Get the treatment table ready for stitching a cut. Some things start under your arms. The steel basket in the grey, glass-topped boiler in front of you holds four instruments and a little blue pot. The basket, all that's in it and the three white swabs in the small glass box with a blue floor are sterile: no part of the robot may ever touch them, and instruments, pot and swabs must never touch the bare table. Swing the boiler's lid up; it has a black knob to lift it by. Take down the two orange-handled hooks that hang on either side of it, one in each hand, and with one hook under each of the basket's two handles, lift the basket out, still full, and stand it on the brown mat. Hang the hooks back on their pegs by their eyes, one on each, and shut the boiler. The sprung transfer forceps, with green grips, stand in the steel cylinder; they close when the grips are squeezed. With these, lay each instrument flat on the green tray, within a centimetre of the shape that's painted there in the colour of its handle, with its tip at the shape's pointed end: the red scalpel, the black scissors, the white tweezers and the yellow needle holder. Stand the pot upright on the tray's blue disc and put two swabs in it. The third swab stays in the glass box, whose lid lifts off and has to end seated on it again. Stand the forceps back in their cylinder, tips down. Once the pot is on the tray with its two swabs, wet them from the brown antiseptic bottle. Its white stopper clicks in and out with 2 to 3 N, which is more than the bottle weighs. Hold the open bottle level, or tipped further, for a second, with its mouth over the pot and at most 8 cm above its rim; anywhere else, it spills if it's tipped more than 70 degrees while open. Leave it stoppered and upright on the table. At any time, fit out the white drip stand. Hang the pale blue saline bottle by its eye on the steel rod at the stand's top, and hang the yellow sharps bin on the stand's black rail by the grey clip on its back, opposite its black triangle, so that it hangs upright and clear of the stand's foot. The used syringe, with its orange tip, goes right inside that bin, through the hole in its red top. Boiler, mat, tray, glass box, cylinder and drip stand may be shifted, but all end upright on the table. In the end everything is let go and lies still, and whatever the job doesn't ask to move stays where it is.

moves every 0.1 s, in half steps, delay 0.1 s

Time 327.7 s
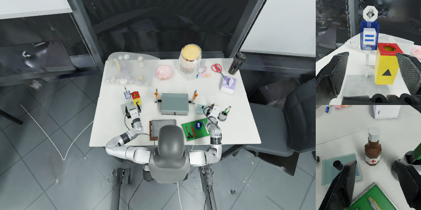C562 R594767381536547580591500459051e580754300 L452746380464499593593499536064e433737307

hold
hold
hold
hold
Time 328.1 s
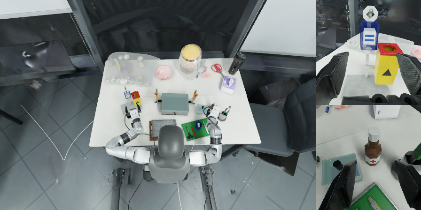C562 R594767381536547580591500459051e580754300 L452746380464499593593499536064e433737307

hold
hold
hold
hold
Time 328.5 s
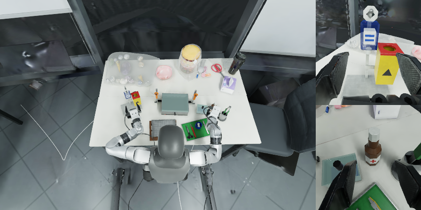C562 R594767381536547580591500459051e580754300 L451746380464499593593499536064e433737307

done
